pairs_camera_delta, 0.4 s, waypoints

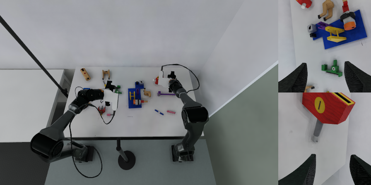R 225 -89 1041, 5 -24 97, 6 -97 -24, 48. L -142 -1 872, 47 -8 88, -11 98 15, 53. Camera 980, 1 -50 -87

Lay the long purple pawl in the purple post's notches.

R: position x=-11 y=+48 z=-5 rotation rx=-26.8 ry=-0.6 rz=-0.5 grip=+1 | L: grip=+1
